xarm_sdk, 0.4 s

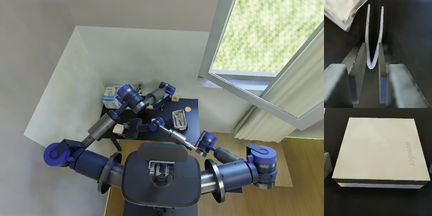R 356 331 25, 14 81 -57, 99 -17 0, 89. L 571 46 17, 2 2 -100, 71 -70 0, 11. Camera -174 -6 1301, 50 3 -86, 7 -100 0
right.set_servo_cartesian([356.2, 330.7, 24.7, 179.9, -55.1, 80.4])
right.set_gripper_position(845)
left.set_servo_cartesian([570.5, 46.4, 16.6, 179.9, -1.4, 45.2])
left.set_gripper_position(101)

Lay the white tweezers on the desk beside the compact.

right.set_servo_cartesian([351.2, 286.9, 83.6, 180.6, -51.5, 78.7])
right.set_gripper_position(631)
left.set_servo_cartesian([563.2, 33.9, 93.8, 180.2, -1.5, 45.2])
left.set_gripper_position(47)
